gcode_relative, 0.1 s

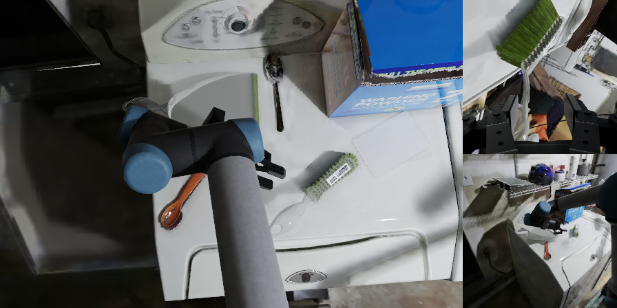R 449 -15 115, -35 -88 -32, 36 -44 82, 42. Camera 378 64 928, 15 0 -99, -6 -100 0

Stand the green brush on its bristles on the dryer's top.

M2
